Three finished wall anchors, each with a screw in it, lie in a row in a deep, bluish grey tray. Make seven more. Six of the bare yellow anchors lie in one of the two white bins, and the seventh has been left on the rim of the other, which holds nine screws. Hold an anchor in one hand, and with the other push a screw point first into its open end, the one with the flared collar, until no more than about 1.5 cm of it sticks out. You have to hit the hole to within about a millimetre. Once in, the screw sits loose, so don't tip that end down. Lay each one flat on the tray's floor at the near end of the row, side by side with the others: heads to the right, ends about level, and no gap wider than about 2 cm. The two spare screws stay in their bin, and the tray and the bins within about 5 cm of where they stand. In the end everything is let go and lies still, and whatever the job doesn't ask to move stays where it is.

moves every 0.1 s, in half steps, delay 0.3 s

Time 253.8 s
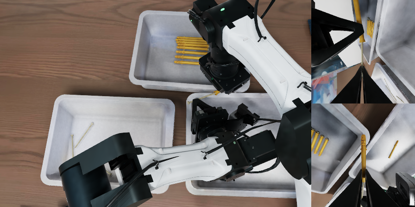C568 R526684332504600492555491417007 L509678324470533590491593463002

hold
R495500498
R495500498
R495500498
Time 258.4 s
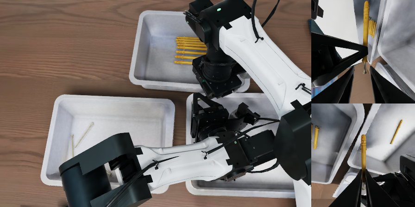C568 R518682327491598482546488412007 L509677324470531590491593465034

R520498508 L499508498
R520498508 L499508498
R521496509 L499508498
R516494509506500499500 L499508498
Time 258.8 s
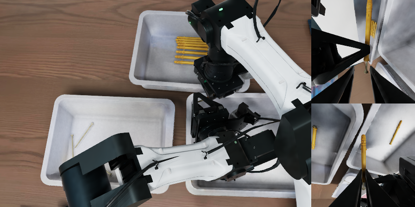C568 R519683327490598481547488412007 L509677324470531590491593465034

R510492506506498499500 L499506498
R505490504 L499506498
R504490503 L499506498
R502492504 L497504499
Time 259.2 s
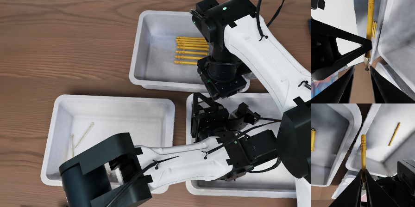C568 R521684327490598480546487412007 L509677324470531590491593465034

R502496504
hold
hold
hold
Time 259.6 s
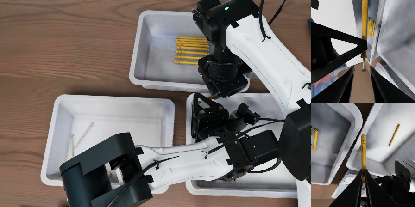C568 R521682327491598482547489412007 L509677324470532590491593464034

hold
R502500504
R504500507
R503500505
R502500508
R501500506 L497500499500500500466
R499500507 L499500498500500500466
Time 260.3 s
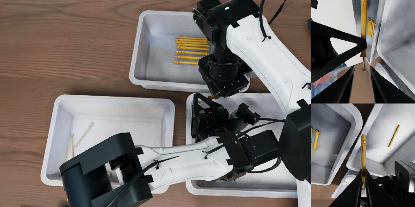C568 R522682327491598482547489413007 L509677324470532590491593464034

R499500507 L499500498500500500489
R499500507 L500500500500500500495
R499500507 L498500501500500500495
R498500505 L499500498500500500495
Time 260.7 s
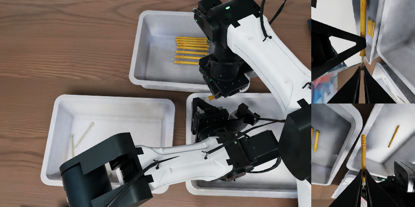C568 R522682327491598482547489413007 L509677324470532590491593464007

R498502505
R499502503
R486500496
R474496489
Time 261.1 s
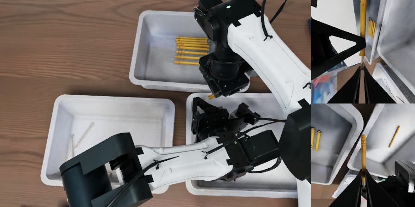C568 R522682328491598483547490412007 L509677324470531590492593465007

R460492480
R452488478
R447488474 L500504500
R459492479 L502504499
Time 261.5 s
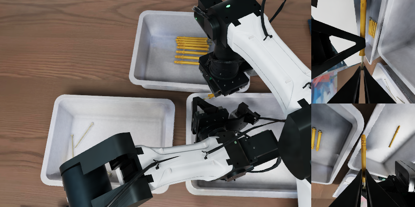C568 R521681328492598484547490412007 L509677324469531590492594466007

R468494483497504504500 L502504499
R472496485497504504500
R475496486497504504500 L502504499
R477498487
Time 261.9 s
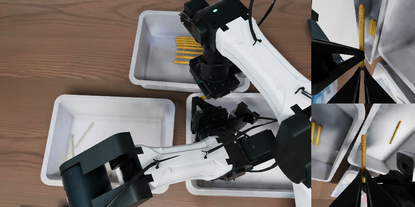C568 R517680326493599485547490412007 L509677324469530590492594466007

R480498488
R480498488
R485500490496502505500
R492500493
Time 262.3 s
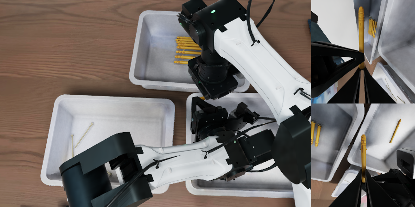C568 R516680326493599485546490412007 L509677324469531590491593465007

R497502495
R501504497
R506504499
R506506499
R505506497 L502500499500500500520
R505506497 L500502500499500498520
R505506497 L500500500500500500514
R503506494 L499488503507500501500
R503506494 L499488503507500501500
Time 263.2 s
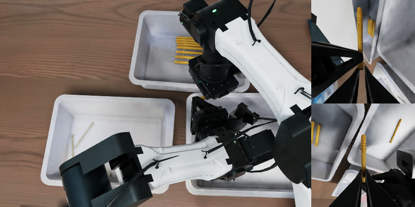C568 R517680326492598484546490412007 L509679323470534589491592461025

R503506494 L499488503507500501500
R503506494 L499488503
R504504495 L499488503
R503502496 L499488503
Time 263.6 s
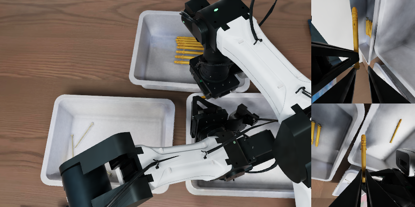C568 R516680326491598484546490412007 L509679324470534589491592462026

R503502496 L499488503
L501490502
L500492500
L500492500
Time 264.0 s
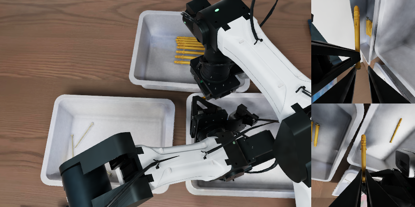C568 R517681326491598483546489412007 L509679324470533589490592463026

L500492500
L500494500
hold
hold
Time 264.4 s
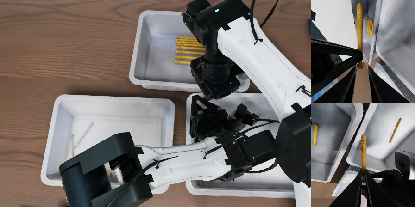C568 R517681326491598483546489412007 L509678324470532590490593464026

hold
R505500502 L484498491
R513502507 L466498482
R516502509504500498500 L444502471
R520502512509500495500 L431506464
R517502511511500494500 L434510465
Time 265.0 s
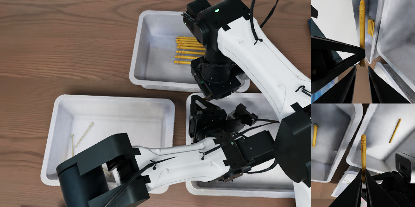C568 R517681325491598482547488412007 L506677323470531590490593465026

R516494509519500490500 L432510466495496491500
R515488510529498482500 L428512463493494486500
R513486507524500485500 L450514474493496486500
R509488504518502486500 L470518482487492475500
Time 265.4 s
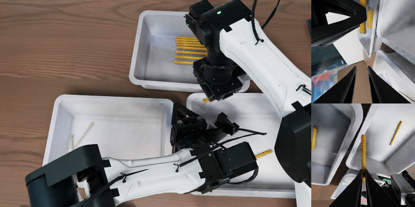C568 R519683327492599485547490412007 L495676317470531590490593465026

R508492507514504488500 L478524484479490468500
R506494506511474492500 L475526484473486458500
R505492504509444495500 L474528480471484454500
R503490505508410498500 L470532482468480453500
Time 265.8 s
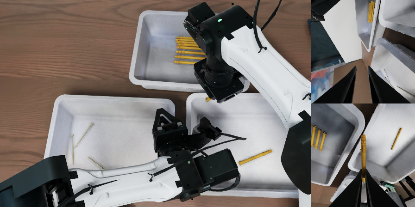C568 R521683327498600494547495412007 L488674314471535589500593464026

R503490505509386500500 L470536482468478453500
R501490506507372501500 L472536481468476453500
R502488504506366499500 L473536478468476456500
R500488504506362499500 L473536478468474456500
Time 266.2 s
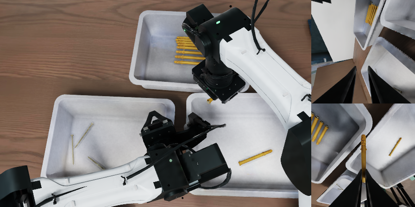C568 R521683327500600495573497432007 L484673312475549583525587457026

R500488504507360501500 L474534477468472456500
R500488504507358501500 L476534476469470458500
R500488504504358500500 L478532475469468458500
R500488504504368500500 L480530475469468458500
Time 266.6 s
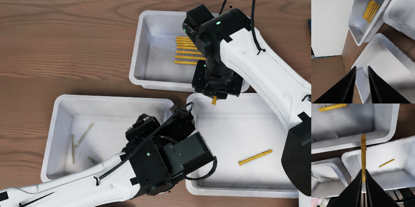C568 R521683327500600495600499490007 L479674310477563575548574453026

R498488505505378502500 L482526475470466457500
R495488516507410501500 L485522476471464459500
R493488526507438501500 L485520476471462459500
R489488551509448500500 L489518479471462459500
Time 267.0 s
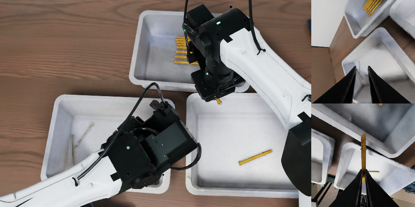C568 R521683327501600495585502552007 L473676308479574564568558456026

R482492577510450502500 L491512480473460458500
R482510589508446498500 L494508480475460461500
R488520592505446497500 L497504481475460461500
R495518568504460495500 L507502487481470469500
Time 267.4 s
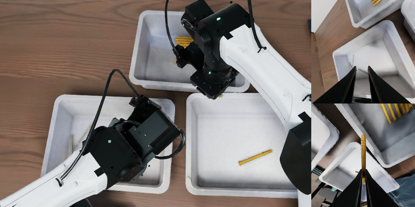C568 R518680332499600501565500576007 L467678305480583552584542466026

R497530563505462497500 L508500489482472471500
R494544562504462498500 L505500488481470474500
R493554565504464498500 L502498490482470475500
R494570562502464499500 L503498489484470474500
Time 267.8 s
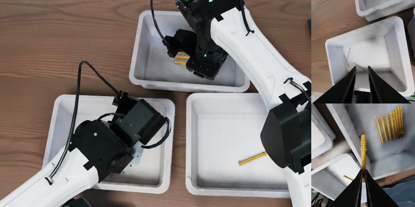C568 R516683344499600503547498588007 L465679303482589542593529478026

R493574563504464500500 L503498489484470474500
R492576566504464500500 L502498490482470475500
R495560550502472499500 L508496494487476480500
R495564541503478501500 L508498494485474481500
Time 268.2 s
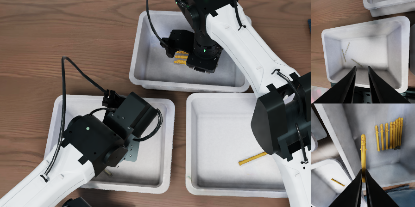C568 R515692352498600504530497595007 L462679301483592534597521491026

R495562534504482503500 L504498491485472481500
R497564529501486502500 L502498492483472482500
R502570512495488498500 L506500494484476483500
R503572505492494498500 L506500494484474483500
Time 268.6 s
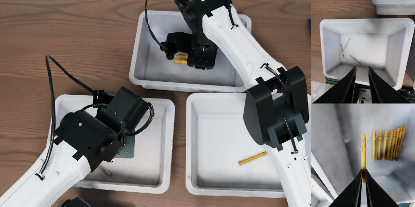C568 R514700360497600508518492598007 L460678300485594529599515503026

R504564503493496499500 L503502494484474483500
R504556500493498499500 L503500494484474483500
R505552497493500499500 L507500496485476485500
R506550499493500499500 L510500497485478485500
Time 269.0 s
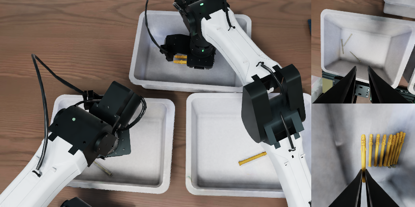C568 R513706362497600508513492599007 L458678299485596523598512514026

R507550501493500499500 L510500497486480487500
R506548503493502499500 L510498497486482487500
R506548503493502499500 L511498499489486488500
R505544504493502499500 L513500500492488489500
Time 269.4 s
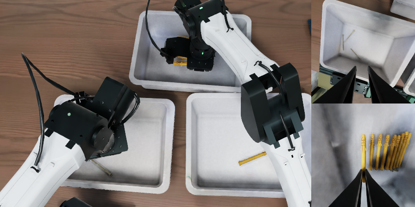C568 R513709363496600509512492599007 L456679298486597518597510523026

R503534505 L513500500492492489500
R501524506 L513500500492492489500
R500516509 L513500500491494491500
R500514509 L513500500491494491500
